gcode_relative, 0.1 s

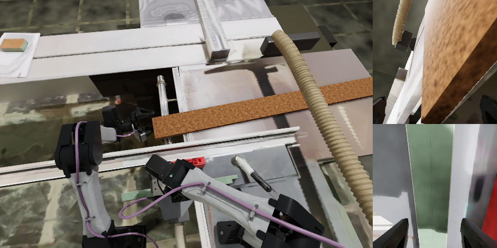R 158 -6 73, 0 -1 -100, 100 9 0, 48. L 459 107 13, 22 -97 -11, -45 0 -89, 89. Camera 93 -6 760, 42 -5 -91, -6 -100 3

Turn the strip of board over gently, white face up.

T1 G91 G1 X0.3 Y0.7 Z7.8 A0.3 B-0.2 C0.0 S48.6
T2 G91 G1 X0.5 Y-1.8 Z0.1 A0.1 B0.2 C-0.3 S89.4
